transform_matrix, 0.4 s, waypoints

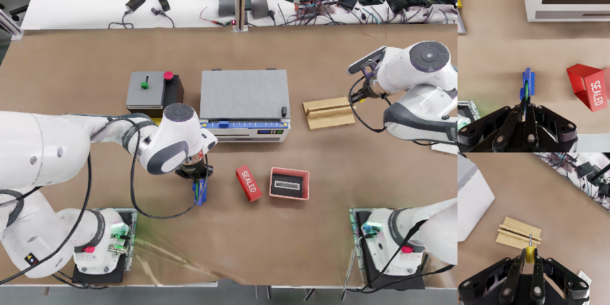R 442 -418 208, 32 -12 -94, 42 -87 26, 19. L 161 166 118, -25 2 -97, -3 -100 -1, 4. Camera -14 35 938, 32 2 -95, 0 -100 -2
right matrix: 0.848 0.420 0.323 0.442 0.477 -0.871 -0.120 -0.418 0.231 0.255 -0.939 0.208; gripper: 0.019
left matrix: 0.967 -0.030 -0.253 0.161 -0.025 -0.999 0.021 0.166 -0.253 -0.014 -0.967 0.118; gripper: 0.004

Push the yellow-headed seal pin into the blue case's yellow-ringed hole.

right matrix: 0.760 0.509 0.404 0.348 0.600 -0.788 -0.136 -0.275 0.250 0.346 -0.905 0.227; gripper: 0.000
left matrix: 0.967 -0.028 -0.252 0.161 -0.024 -1.000 0.020 0.167 -0.252 -0.014 -0.968 0.118; gripper: 0.000
